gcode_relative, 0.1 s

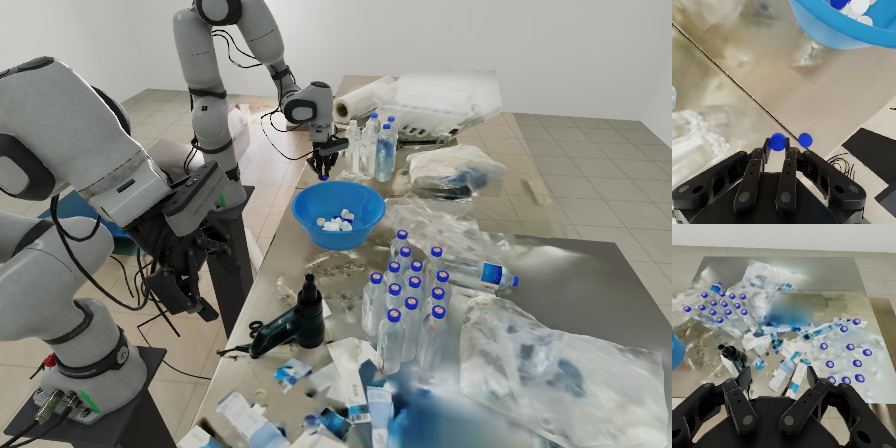R 349 -449 397, 48 -1 -87, -1 -100 1, 90. L 351 514 57, 1 -1 -100, -74 -67 0, 27. Camera 552 -826 816, -9 80 -59, 99 11 0

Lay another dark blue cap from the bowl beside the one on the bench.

T2 G91 G1 X-0.2 Y0.1 Z-5.6 A0.0 B0.0 C0.0 S0.0
